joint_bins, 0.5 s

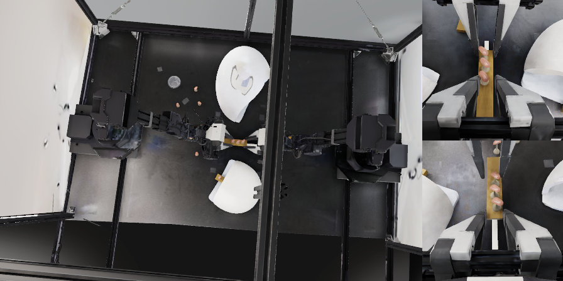R joints -1 15 51 1 -29 -2, 3 -32 38, 1 80 -60, 100 0 1, 23. L joints 0 11 48 1 -20 -1, 0 29 58, -1 -78 -63, -100 1 1, 19. Camera -212 64 1488, 15 2 -99, 10 -100 -1

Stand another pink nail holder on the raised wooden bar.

128 128 128 128 128 128 0 128 111 141 126 133 129 86
